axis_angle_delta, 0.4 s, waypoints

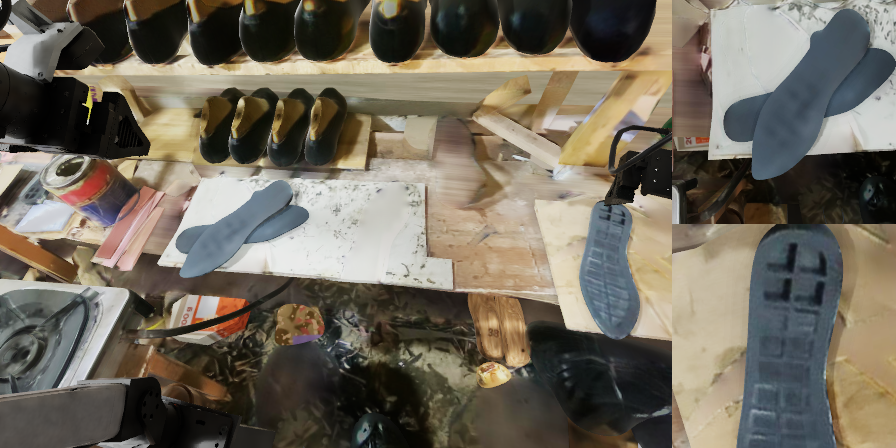R 416 -334 117, 25 0 -97, -19 -98 -5, 94. L 272 357 312, 46 1 -89, 2 -100 0, 94. Camera 42 1 556, 53 21 -82, 21 -97 -11

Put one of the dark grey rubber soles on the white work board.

right position: -1.0 0.7 -11.0; rotation: -0.07 0.99 -0.14 12.7
